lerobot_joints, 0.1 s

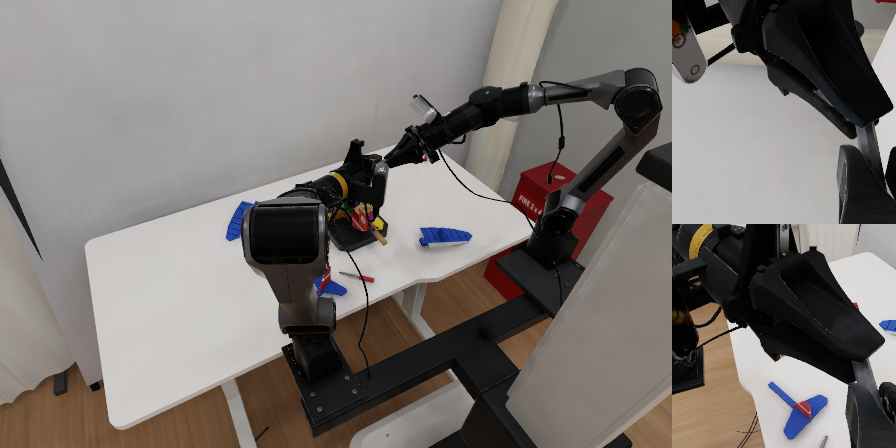R joints 36 75 -49 76 37 -86, 213 12 345, 18 88 -44, 96 -26 -13, 9. L joints -26 66 -25 63 -45 42, 218 51 344, 41 -90 -13, -11 10 -99, 19. Camera -392 449 840, 66 -33 -68, -45 -89 0
{"right_j1.pos": 36.4, "right_j2.pos": 75.0, "right_j3.pos": -48.9, "right_j4.pos": 75.6, "right_j5.pos": 37.2, "right_j6.pos": -86.0, "right_grip.pos": 9, "left_j1.pos": -26.0, "left_j2.pos": 65.9, "left_j3.pos": -25.2, "left_j4.pos": 63.3, "left_j5.pos": -45.4, "left_j6.pos": 41.5, "left_grip.pos": 19}

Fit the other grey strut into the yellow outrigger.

{"right_j1.pos": 36.4, "right_j2.pos": 74.9, "right_j3.pos": -48.9, "right_j4.pos": 75.7, "right_j5.pos": 37.1, "right_j6.pos": -86.0, "right_grip.pos": 0, "left_j1.pos": -21.9, "left_j2.pos": 62.9, "left_j3.pos": -23.9, "left_j4.pos": 68.5, "left_j5.pos": -47.8, "left_j6.pos": 37.5, "left_grip.pos": 19}
